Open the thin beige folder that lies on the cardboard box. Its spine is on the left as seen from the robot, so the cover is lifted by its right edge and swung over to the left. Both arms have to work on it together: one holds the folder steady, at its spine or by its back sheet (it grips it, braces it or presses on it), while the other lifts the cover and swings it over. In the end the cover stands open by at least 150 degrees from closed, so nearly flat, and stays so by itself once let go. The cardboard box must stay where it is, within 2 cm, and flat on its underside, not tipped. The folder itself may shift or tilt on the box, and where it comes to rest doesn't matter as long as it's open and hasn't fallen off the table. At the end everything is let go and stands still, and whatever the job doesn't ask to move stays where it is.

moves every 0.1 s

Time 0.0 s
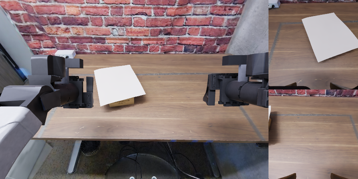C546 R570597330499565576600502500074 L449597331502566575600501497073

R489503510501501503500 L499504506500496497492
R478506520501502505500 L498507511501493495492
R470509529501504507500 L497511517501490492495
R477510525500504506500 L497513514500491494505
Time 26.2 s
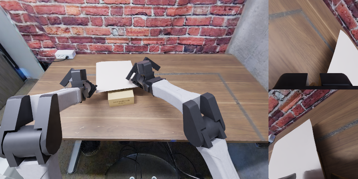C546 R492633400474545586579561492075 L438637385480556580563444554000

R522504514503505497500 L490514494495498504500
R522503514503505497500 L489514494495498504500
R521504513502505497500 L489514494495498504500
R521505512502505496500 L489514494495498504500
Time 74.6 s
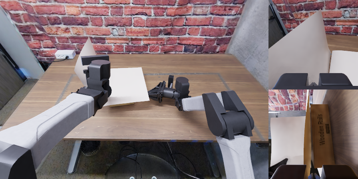C546 R508633370407511536509599493002 L449602364458528586591516539000

R502503501 L472513487495507485500
R502502501 L471522487495509486500
R502502501 L473529486495510487500
R502502501 L476533488496511487500
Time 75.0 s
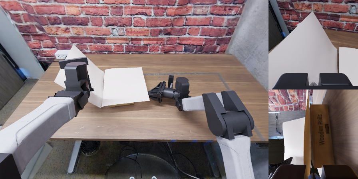C546 R508633370408511536509599493002 L437606362463536586593507537000

R502502501 L480531491498512487500
R502502501 L485524493500511488500
R502502501 L488525495501511488500
R501502501 L492527497501511489500
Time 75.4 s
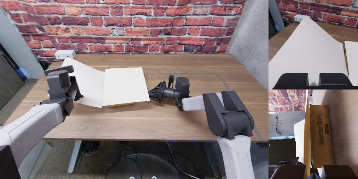C546 R508633371408511537509599493003 L426615360474541587595497530000

L497528497500510491500
L500531497499509492500
L502528496499508493500
L501525496499507494500
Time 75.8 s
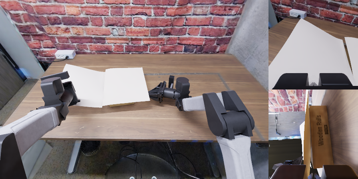C546 R508634371408512537509599492003 L424622360481543588596490525000

L501521496499505495500
L500519496499504496500
L502515495499503497500
L502515494499503497500
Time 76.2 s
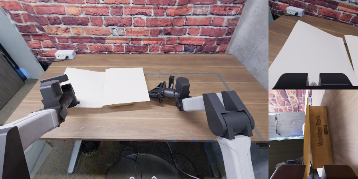C546 R508634371408512538510599492003 L423626360486543589597487522000

L501516493498503497500
L500518493498502497500
L500519493497502497500
L501518492497502497500
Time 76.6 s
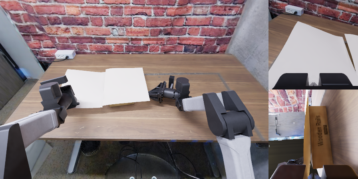C546 R508634371408512538510599492003 L423628360487543590597486520000

L502514492497502497500
L502511492498502498500
L502510492498501498500
L502510492
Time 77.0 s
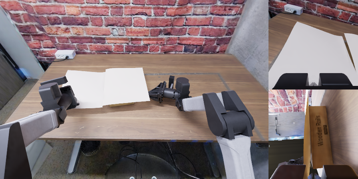C546 R508634371408512538510599492003 L422629360489543590597485519000

L502511492497501498500
L502511492497501498500
L502511492497501498500
L502511492497500499500
L501511492497500499500
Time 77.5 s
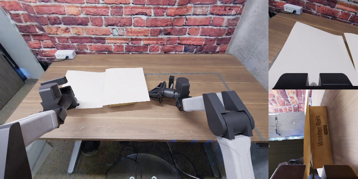C546 R508634371408512538510599492003 L423629360489543590597485519000

L501510493
L501508494
L501507494
L501508494
L501508494
L501508494
L501507494
L501507494
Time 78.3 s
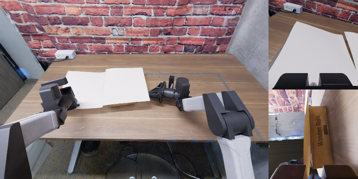C546 R508634371408512538510599492003 L423630360489544589597484519000

L501506495
L500505496
L500504496
L500504496
L500505496
L500505496
L500504496
L500504496
L500504496
L500504496
L500504496
L500504496
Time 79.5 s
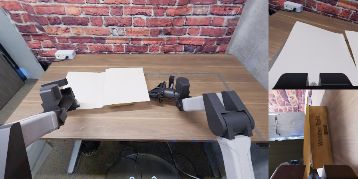C546 R508634371408512538510599492003 L423631359489545589597484520000

L500503497
hold
hold
hold
R500498500500500500519 L503490493
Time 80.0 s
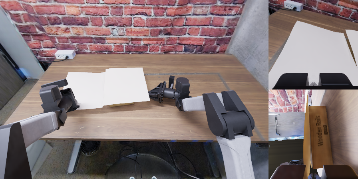C546 R508634371408512538510599492004 L423632358489545589597484520000

R500497500500500500519 L504480486
R500495500500500500536 L505469479
R500491499502499501517 L505459475
R499488499503499501523 L506457474
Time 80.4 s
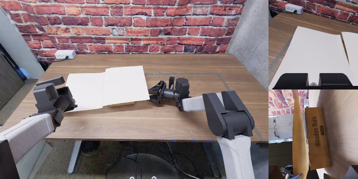C546 R509636371409514539510599488045 L424623353489544589597484520000

R499486499504499501512 L507464472
R500484499505499501514 L507472473
R500481500505498501505 L506475475497501499500
R506479497506498501507 L505478479497501499500
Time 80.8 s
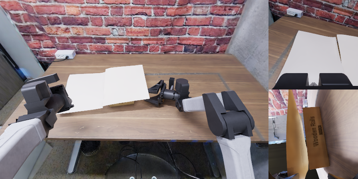C546 R509637371409515539511598486061 L425614346489544589597484520000

R512476495506498502500 L504477484
R522473491507498502506 L503480491
R528471489508498502500 L502481496
R524472490509497502500 L501484498
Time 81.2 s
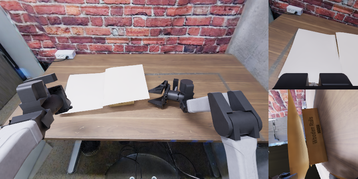C546 R515636369410516541510598483067 L426613343490547588597484520000

R520473490510496501500 L500484499
R514475490510495501500 L500483501503500501500
R511476489510495501500 L500482501504500501500
R511477490509495501500 L500481502504500501500
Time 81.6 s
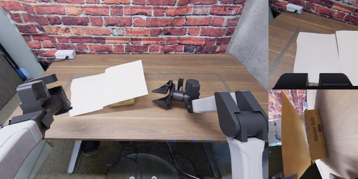C546 R520634367410516541510598483067 L426613342490548587597484520000

R511478492509495501500 L500481502504500501500
R508479494509496501500 L500482502504500501500
R507479494509496501500 L500482502504500501500
R507480493509496501500 L500481502504500501500
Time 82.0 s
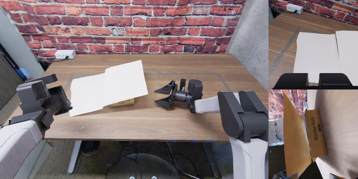C546 R522633366410515541509598483067 L426613342490548587597484520000

R508479493509496501500 L500482502504500501500
R508479494510496500500 L500481502504500501500
R506478495510496500500 L500482502504500501500
R503479496510496500500 L500481502504500501500
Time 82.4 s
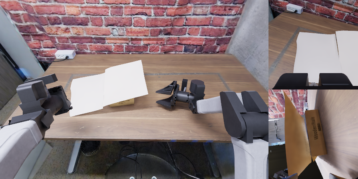C546 R524633365410515541509598484067 L426613342490548587597484520000

R501480496509496501500 L500482502504500501500
R501482496508496501500 L500482502504500501500
R501482496508496501500 L500482502504500501500
R501481497509496501500 L500481502504500501500
R501482497508496501500 L500482502504500501500
R501482497508496501500 L500483502504500501500
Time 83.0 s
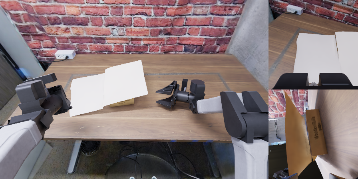C546 R524632365410515541509598484067 L426612342490547588597484520000

R501482497508496501500 L500486502
R501482497508496501500 L500487502
R501482497509496501500 L500487502
R501482498508497500500 L500487502
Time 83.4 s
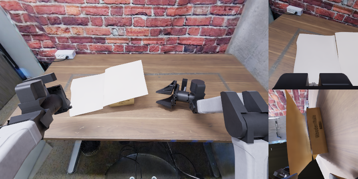C546 R524631364409514539509598485067 L426611343490547588597484520000

R501484500508498500500 L500488501
R501488501507499500500 L500492501
R501491501506499500500 L500497500
R501492501505499500500
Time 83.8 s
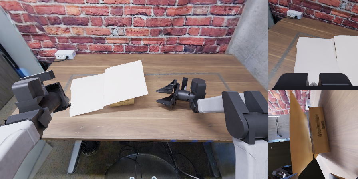C546 R524630364409513539509599487067 L426608343490544589597484519000

R501492501505499500500 L501502500
R501492501505499500500
R501492501505499500500
R501492502505499500500
R501493502505499500500
R501493502505500500500
R501493502504500500500
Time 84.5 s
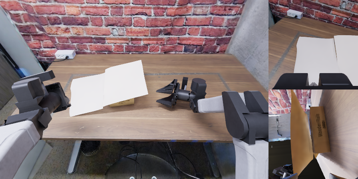C546 R524629364408513538509599488067 L426608343490544589597484519000

R501494502504500500500
R501494502503500500500
R501494502503500500500
R500494502503500500500
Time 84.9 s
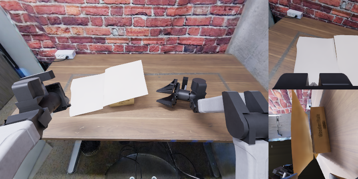C546 R524629364408513538509599489067 L426608343490544589597484519000

R500495502503500500500
R500494502503500500500
R500494502503500500500
R500495502
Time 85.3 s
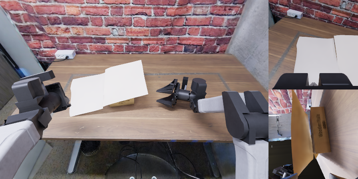C546 R524629364408513538509599489067 L426608343490544589597484519000

R500494502
R500494502
R500495502
R500495502
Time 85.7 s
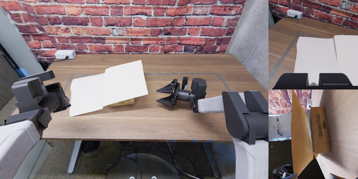C546 R524629364408513538509599489067 L426608343490544589597484519000

R500494502
R500495502
R500495502
R500494502
R500495502
R500495502
R500495502
R500495502
done
